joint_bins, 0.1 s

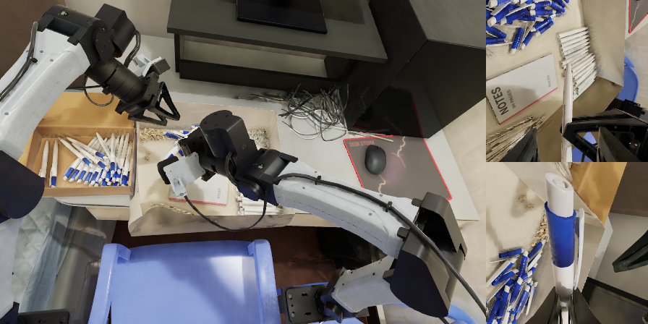R joints 46 94 64 -7 3 -87, 338 2 166, 60 55 -59, 44 39 81, 9. L joints -23 134 139 -85 46 -12, 388 37 198, -17 -71 -69, -19 -66 73, 41. Camera 5 0 715, 46 -20 -87, -10 -98 18

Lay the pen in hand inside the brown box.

128 128 128 128 128 128 0 125 138 140 126 128 128 107
